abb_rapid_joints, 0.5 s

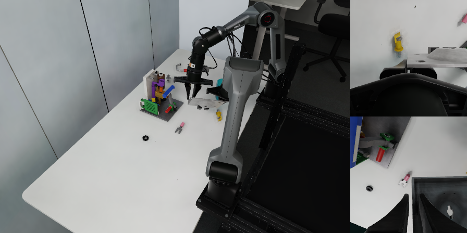R joints 39 109 -73 13 51 87, 286 -36 137, -1 26 -97, -84 -53 -13, 15. L joints -73 113 -70 26 36 -33, 168 -94 118, 33 -23 -92, 84 52 17, 4. Camera -106 758 851, 37 -63 -69, -86 -51 0
T_ROB_R: MoveAbsJ [38.6,108.8,-73.4,12.9,51.2,86.8], vmax, fine, tool0;
T_ROB_R: g_MoveTo 15.2;
T_ROB_L: MoveAbsJ [-72.8,113.3,-70.0,25.8,35.7,-33.4], vmax, fine, tool0;
T_ROB_L: g_MoveTo 3.9;

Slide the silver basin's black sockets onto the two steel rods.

T_ROB_R: MoveAbsJ [38.6,109.0,-72.9,12.9,50.6,86.9], vmax, fine, tool0;
T_ROB_R: g_MoveTo 15.6;
T_ROB_L: MoveAbsJ [-72.8,113.2,-70.0,25.9,35.1,-33.4], vmax, fine, tool0;
T_ROB_L: g_MoveTo 0.0;
